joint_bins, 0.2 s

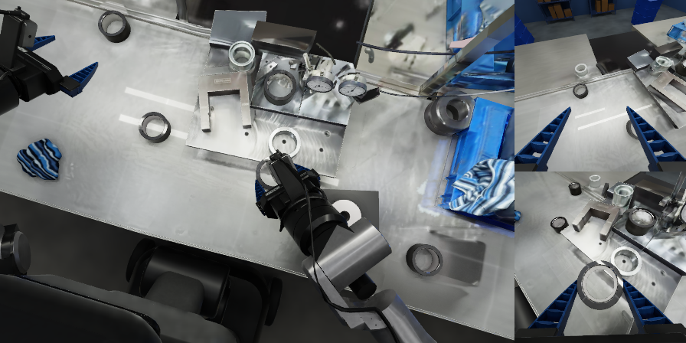R joints -6 -64 26 -135 134 -50 97, 323 -135 147, 43 49 -76, 74 -67 -1, 73. L joints -6 18 29 -126 -134 -81 -67, 433 325 230, 78 -20 -59, -26 -96 -3, 101. Camera 225 -126 881, 13 4 -99, 28 -96 0

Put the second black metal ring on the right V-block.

119 144 115 140 138 108 147 80 128 128 128 128 128 128 128 255
